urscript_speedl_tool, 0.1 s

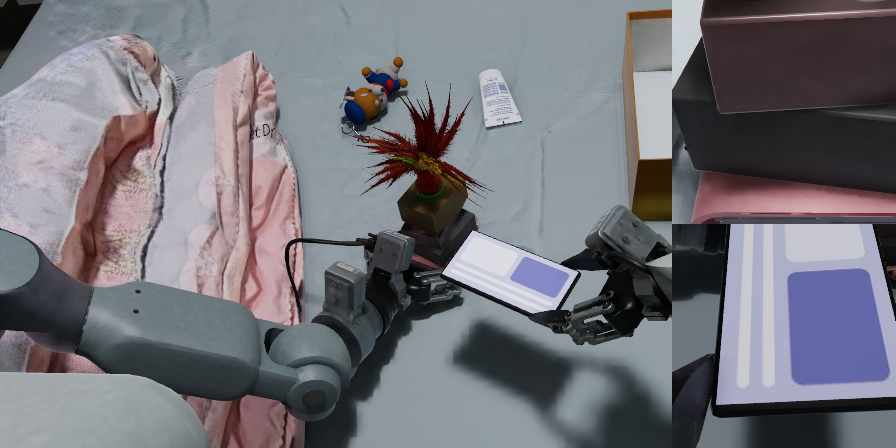R 65 678 436, -65 61 46, 59 1 81, 72. L -55 840 642, 51 36 78, 84 0 -54, 101. Camera 850, -18 76 63, 97 23 0

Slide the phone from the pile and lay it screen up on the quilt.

speedl(in_tool([0.224, -0.141, 0.067, -0.09, -0.03, 0.11]), a=5) # right
rq_move(117) # right
speedl(in_tool([0.000, 0.010, -0.026, 0.00, 0.00, 0.00]), a=5) # left
rq_move(0) # left
